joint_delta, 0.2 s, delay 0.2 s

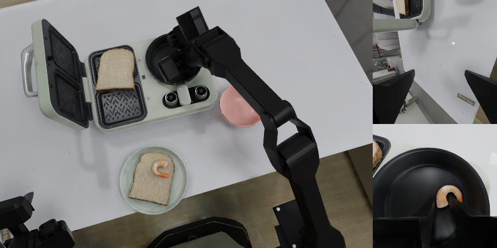R joints 18 140 128 -43 -2 -2, 578 -90 63, 53 22 -82, 37 -93 -1, 25. L joints 2 36 33 -40 0 89, 231 304 149, 73 3 -68, -68 -4 -73, 85. Camera 148 -2 766, 31 -7 -95, -23 -97 -1

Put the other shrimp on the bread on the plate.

R496498491506495493490 L500500500500500500501
